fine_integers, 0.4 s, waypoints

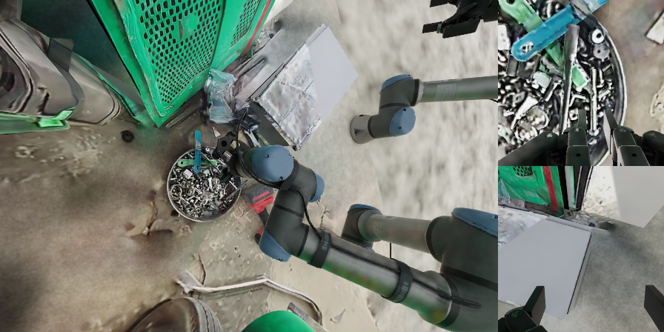R 368 -368 427, 49 1 -87, -1 -100 -1, 87. L 595 183 68, 1 0 -100, -21 -98 0, 18. Camera 790 282 729, -37 -18 -91, -82 -39 41
36791,-36784,42693,-30265,143,-7964,8704,59541,18273,6830,-31206,3360,-84,1818

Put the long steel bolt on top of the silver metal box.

36791,-36784,42694,-30265,143,-7964,8706,59596,18078,2813,-31221,3205,-78,1778
